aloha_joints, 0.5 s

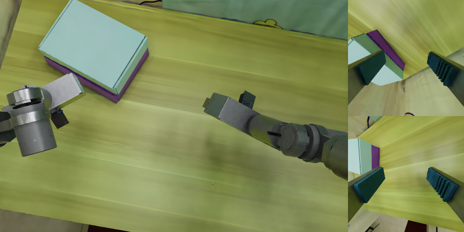R joints 18 94 108 86 6 0 16, 439 -99 170, 35 30 -89, -21 -90 -39, 73. L joints -125 -82 148 -114 -22 126 77, 401 271 159, 22 15 -96, -62 78 -2, 73. Camera 181 -30 1064, 25 4 -97, 16 -99 0
[-2.180, -1.440, 2.578, -1.991, -0.376, 2.191, 1.335, 0.99, 0.319, 1.637, 1.878, 1.503, 0.098, -0.003, 0.284, 0.99]

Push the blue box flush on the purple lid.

done
